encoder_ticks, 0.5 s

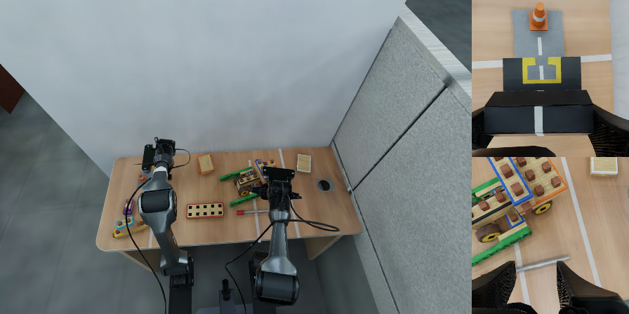R joints -11 61 -48 -2 59 3, 230 -200 168, 39 -8 -92, -20 -98 0, 42. L joints 2 107 -82 15 60 -92, 398 243 98, 16 24 -96, 99 -1 16, 83. Camera -173 -37 1026, 56 -3 -83, -4 -100 0
1921,2745,1501,2026,2721,2078,42,2075,3268,1113,2220,2734,1002,83

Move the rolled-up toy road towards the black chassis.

1921,2745,1501,2026,2721,2078,42,2002,3407,1018,2228,2833,911,42
